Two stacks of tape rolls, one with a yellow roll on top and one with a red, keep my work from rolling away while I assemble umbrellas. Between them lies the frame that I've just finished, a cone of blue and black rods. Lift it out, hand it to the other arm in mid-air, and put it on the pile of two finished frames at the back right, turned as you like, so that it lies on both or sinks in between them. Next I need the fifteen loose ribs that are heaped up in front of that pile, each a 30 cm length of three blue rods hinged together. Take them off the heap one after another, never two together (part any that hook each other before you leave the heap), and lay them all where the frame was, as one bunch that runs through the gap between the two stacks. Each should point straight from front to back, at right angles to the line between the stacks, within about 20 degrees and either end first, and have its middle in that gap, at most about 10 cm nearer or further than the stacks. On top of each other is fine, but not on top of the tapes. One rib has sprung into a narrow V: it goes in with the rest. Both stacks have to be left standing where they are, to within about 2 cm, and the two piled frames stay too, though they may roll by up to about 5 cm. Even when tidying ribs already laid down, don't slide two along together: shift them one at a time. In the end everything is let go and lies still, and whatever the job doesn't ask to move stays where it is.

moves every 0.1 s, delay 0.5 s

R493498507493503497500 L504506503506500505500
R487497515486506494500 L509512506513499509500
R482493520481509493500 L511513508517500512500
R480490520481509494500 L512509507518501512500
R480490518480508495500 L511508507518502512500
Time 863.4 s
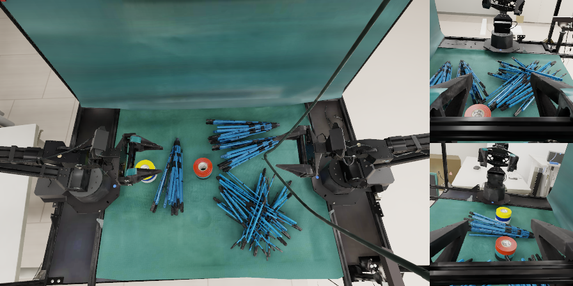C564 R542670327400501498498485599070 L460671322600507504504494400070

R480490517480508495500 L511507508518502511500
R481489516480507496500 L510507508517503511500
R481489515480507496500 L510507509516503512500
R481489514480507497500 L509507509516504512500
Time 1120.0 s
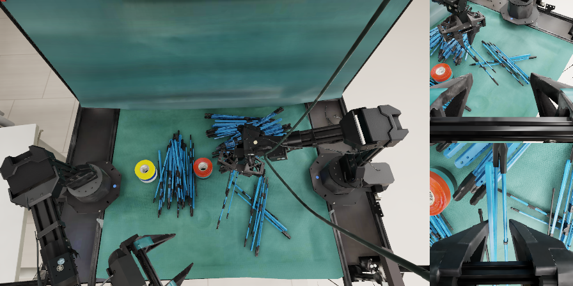C564 R515716328490599503596510474018 L482653260574543551557500418070

R472496519501496504490
R472496519501496504490
R467497520501495504490
R462497523501494504490
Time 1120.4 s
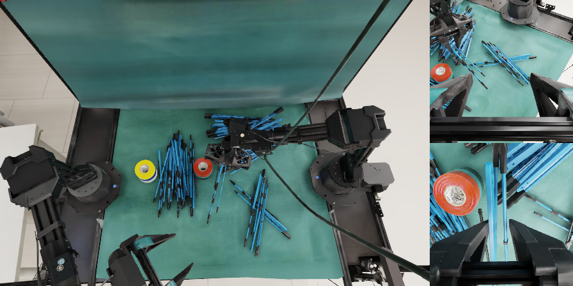C564 R505715333488599504597513480018 L482653260574543551557500418070

R471496520501496504490
R473499520501496504490
R469503520500495504490
R465505522500495504490
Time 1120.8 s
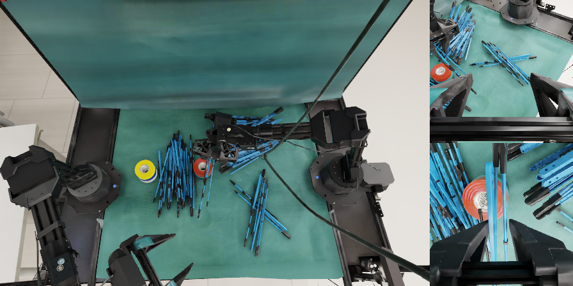C564 R494716338485599504598515487018 L482653260574543551557500418070

R473502518501497504490
R475504519501497504490
R472508518501495505490
R470511520501495505490
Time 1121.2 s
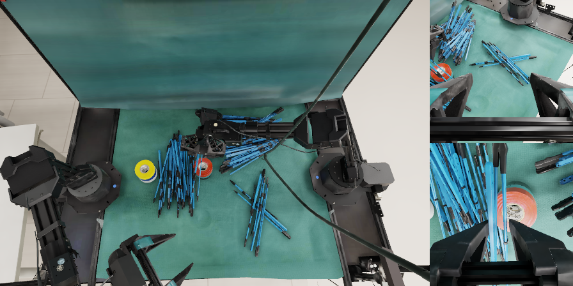C564 R483719344482598503598518493018 L482653260574543551557500418070

R476506518501497504490
R484507514501498504490
R489507511500498504490
R491507508500499504490
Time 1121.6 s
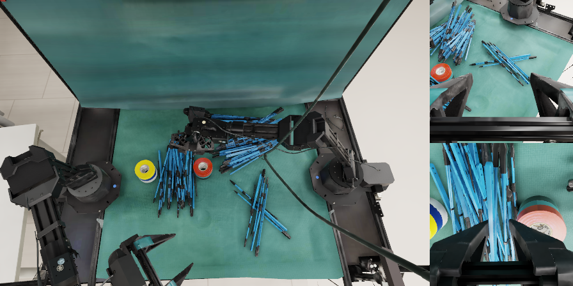C564 R473725348480598502598520498018 L482653260574543551557500418070

R491503508501499503490
R492500508501499503490
R493497508501499504490
R495496508501500504490
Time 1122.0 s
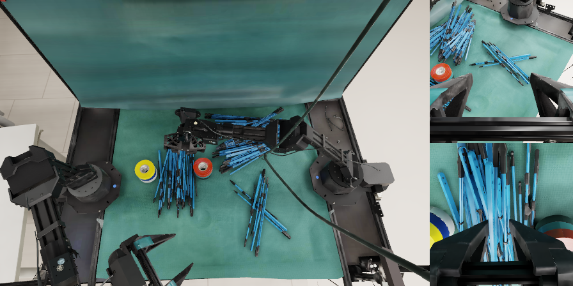C564 R467732351479598502598521502018 L482653260574543551557500418070

R495496508501500503490
R496499507
R496499508
R496494508501499503490
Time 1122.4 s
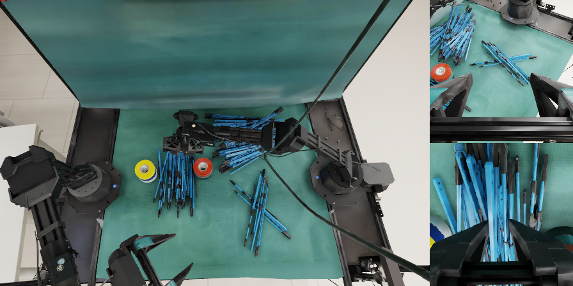C564 R465737352478598501598522503018 L482653260574543551557500418070

R497494507
R498493506
R499494506
R499493506
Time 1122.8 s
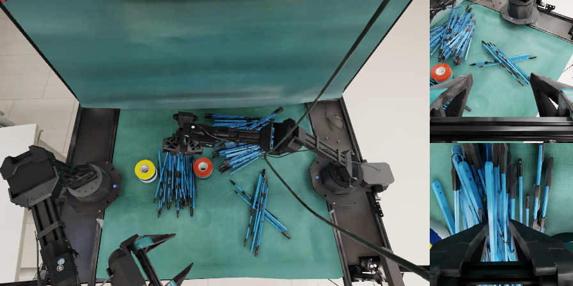C564 R464739352478597501597522503018 L482653260574543551557500418070

R499492506
R500494506
R500494504
R499494501
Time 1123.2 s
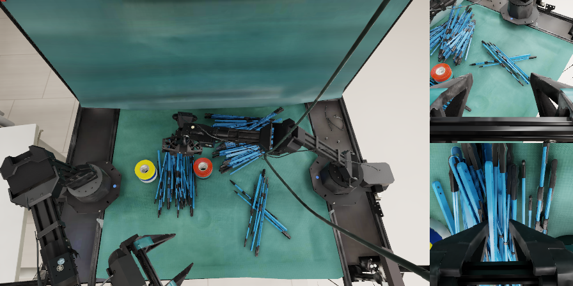C564 R464739352477597502597523503017 L482653260574543551557500418070

R499494501
R500494500
R500494500
R499495500
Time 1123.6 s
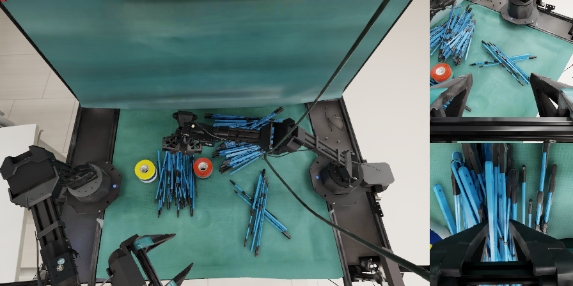C564 R464739354476597502597524503017 L482653260574543551557500418070

R499496501
R499497501
R499497501
hold
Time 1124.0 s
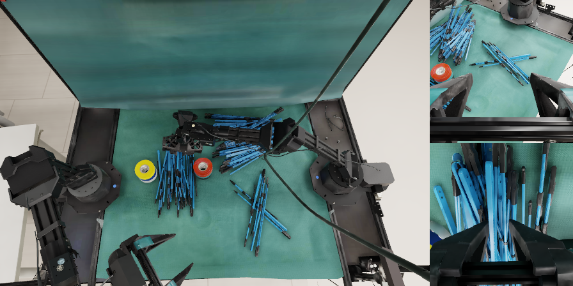C564 R464739354476597502597524503017 L482653260574543551557500418070

R499498499
R499498499
hold
hold
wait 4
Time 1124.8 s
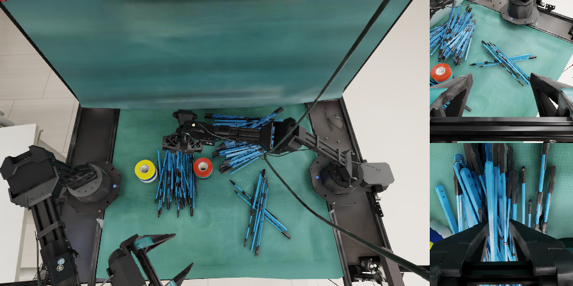C564 R464738354476597502597524503017 L482653260574543551557500418070

hold
hold
hold
R500500500500500500514
R500500500500500500514
R500500500500500500512
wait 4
R509480495499501498500
R518459490499502496500
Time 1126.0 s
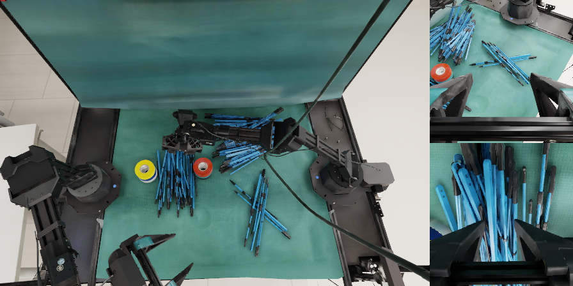C564 R464738354476597502597524503031 L482653260574543551557500418070

R530455478499504492500
R538463466499504487500
R537479460499503485500
R534488460499503485500
R532493465499503486500
R524499478499502490500
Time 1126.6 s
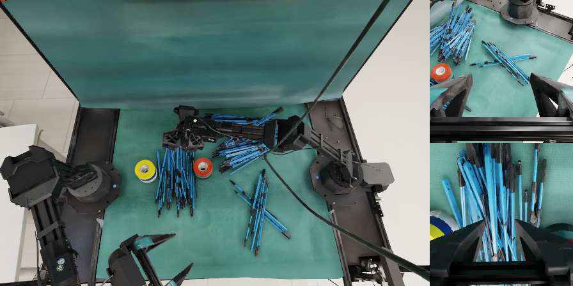C564 R468725353478598502598522500031 L482653260574543551557500418070

R525504479499503489500
R529508474498504487500
R533510467498504485500
R524509474499502489500
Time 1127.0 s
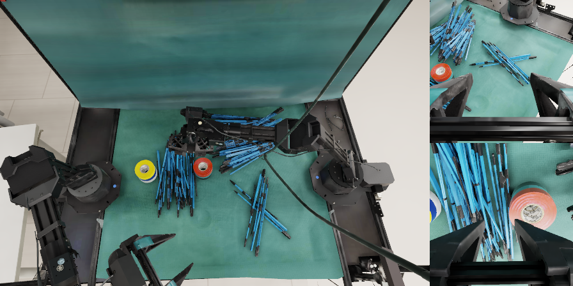C564 R480716341492600502600508496031 L482653260574543551557500418070

R525512474498502489500
R529516473498504488500
R533517469498504486500
R525515474498502489500
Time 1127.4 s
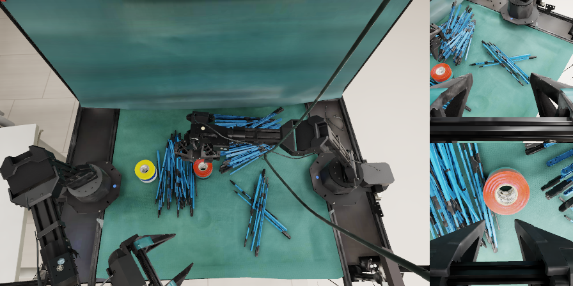C564 R488714334503600501600497491031 L482653260574543551557500418070

R526515474498502488500
R530516473498503487500
R535517468497504485500
R526515475498502489500
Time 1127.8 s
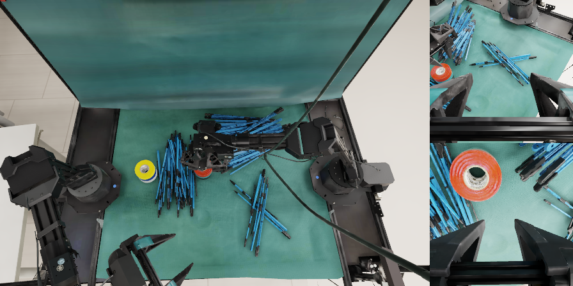C564 R496716326513599499598486487031 L482653260574543551557500418070

R526515475498503489500
R530516473498504487500
R534517470497504485500
R528515476498502488500
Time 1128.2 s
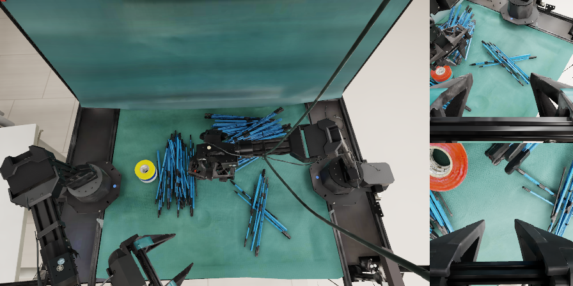C564 R505718317524597495596476484031 L482653260574543551557500418070

R525514480498502489500
R523513483499502490500
R522513483499502490500
R520512484499502491500
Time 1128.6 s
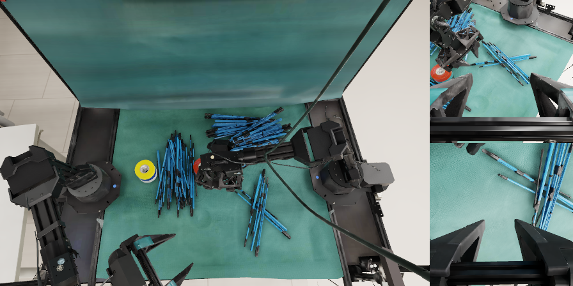C564 R513720309533594491592466481031 L482653260574543551557500418070

R519512486499501491500
R517511489500501492500
R515511490500501492500
R515511491500501492500
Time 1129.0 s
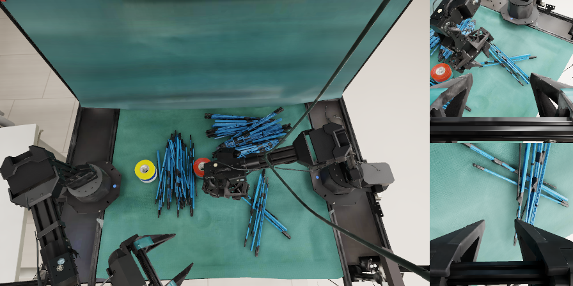C564 R518721303539591489589459480031 L482653260574543551557500418070

R515511492500501493500
R515511491500501493500
R513510493500501493500
R510510495500501494500
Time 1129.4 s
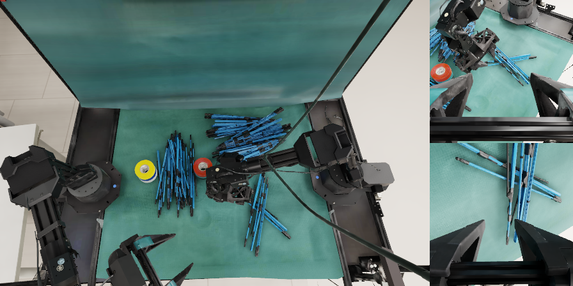C564 R521722300543589487587455479031 L482653260574543551557500418070

R510510497501500494500
R509510498501500495500
R509510498501500495500
R509510498501500495500
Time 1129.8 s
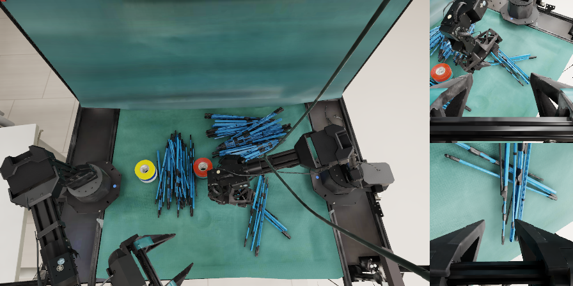C564 R523722298545588486586453479031 L482653260574543551557500418070

R507509498501500495500
R505507499501500497500
R503506500
R501504500
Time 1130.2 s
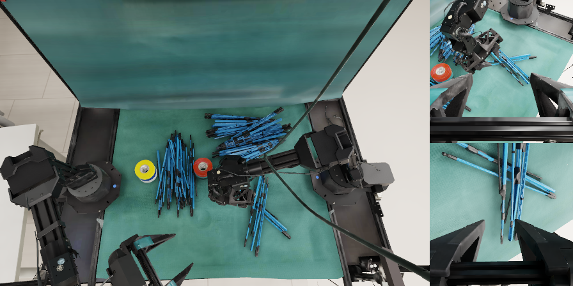C564 R524723298546588485585452479031 L482653260574543551557500418070

R501503500
hold
hold
hold
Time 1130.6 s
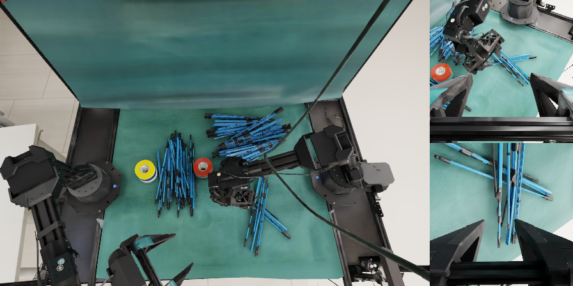C564 R526724298548587486584450479031 L482653260574543551557500418070

hold
hold
hold
hold
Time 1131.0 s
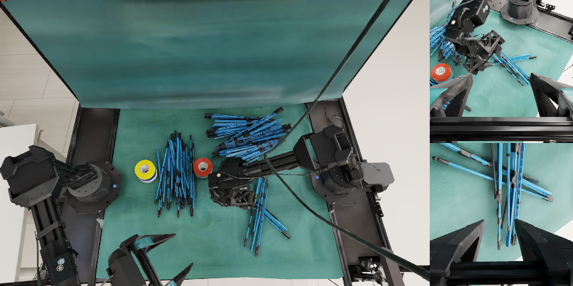C564 R526725298549586487584450478031 L482653260574543551557500418070

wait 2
R507512497
R512523495499500500500
R514526494
R509516495
R508512496
R508512497
R508512496
R506510497
R505508497
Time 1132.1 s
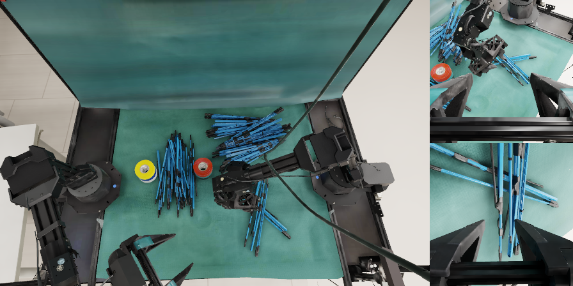C564 R530733297549586486583449478031 L482653260574543551557500418070

R505507497
R505507498
R504506497
R504506497
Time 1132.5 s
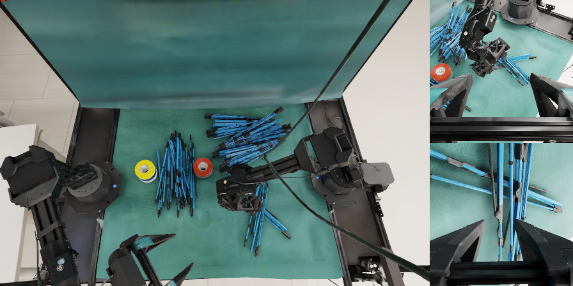C564 R533737296549586486583449477031 L482653260574543551557500418070

R503505498
R502503499
R501502499
hold
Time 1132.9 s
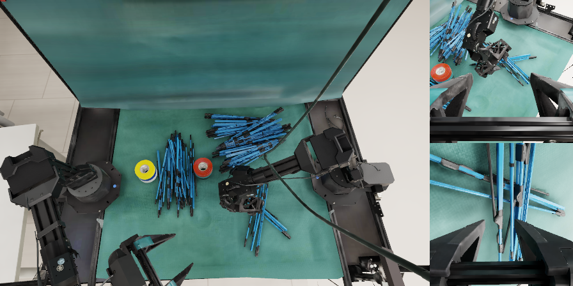C564 R534740295548586486583450477031 L482653260574543551557500418070

hold
hold
hold
hold
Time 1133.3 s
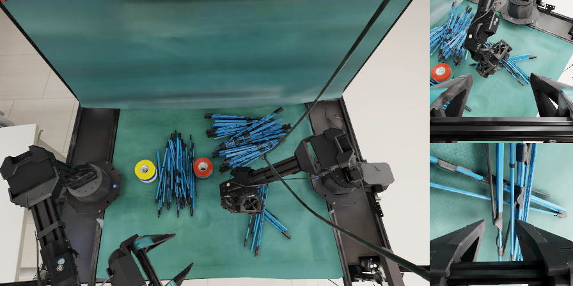C564 R535741295548587486584450478031 L482653260574543551557500418070

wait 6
R500499500500500500469
R500500500500500500469
R500499500500500500483
R500500500500500500495
hold
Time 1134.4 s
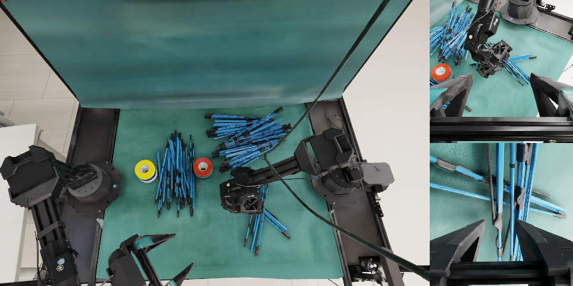C564 R535741295549586486584449478031 L482653260574543551557500418070

hold
R500489500
R501478500
R499460500
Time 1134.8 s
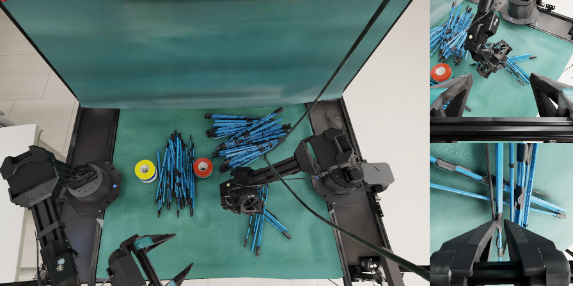C564 R535741295549586486583449478005 L482653260574543551557500418070

R496447500
R495459500
R495477499
R495490499
R495492499
R495492500
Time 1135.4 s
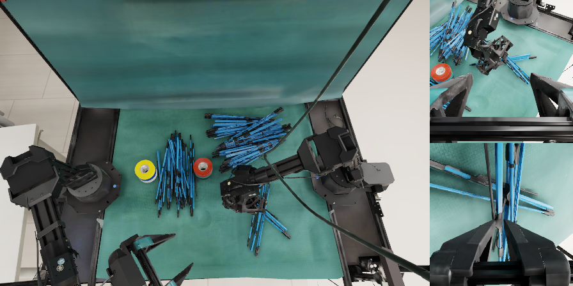C564 R536732295551585486582447479005 L482653260574543551557500418070

R495492500
R496494500
R497496500
R499498500
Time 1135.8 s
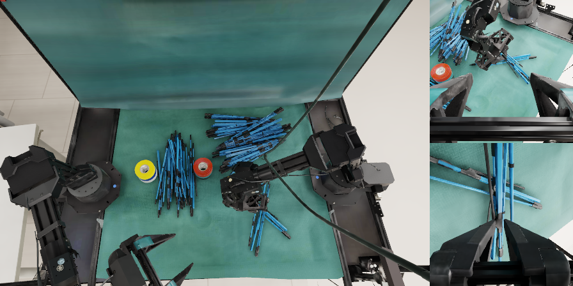C564 R536728295551585486582447479005 L482653260574543551557500418070

hold
hold
hold
hold
